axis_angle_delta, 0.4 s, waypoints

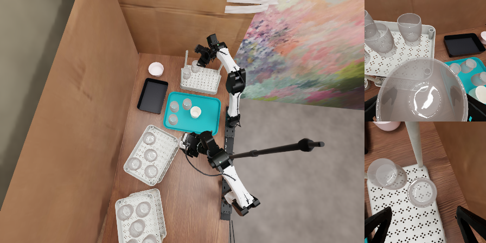R 269 -663 177, 48 -18 -86, -32 -95 2, 82. L 316 -23 364, 75 -22 -62, -27 -96 2, 71. Camera 314 125 1310, 3 -27 -96, -99 -11 0

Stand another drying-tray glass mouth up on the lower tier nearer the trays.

right position: 0.1 0.4 -1.6; rotation: 0.95 0.27 0.18 2.4; gripper: 8.2
left position: 0.8 0.5 0.5; rotation: 0.38 -0.62 0.68 3.1; gripper: 5.2
